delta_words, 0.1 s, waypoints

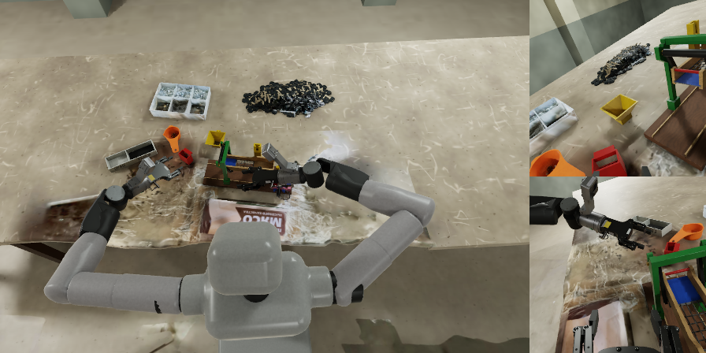R -88 975 522, -93 34 11, 20 25 95, 63. L -375 1054 636, 58 35 74, 67 31 -67, 52. Camera 1145, -1 88 48, 100 1 0

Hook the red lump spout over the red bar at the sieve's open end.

R up 1 near 1 tipaway 0 open 1 L left 15 down 15 away 15 tipnear 14 ccw 8 tipright 7 open 7
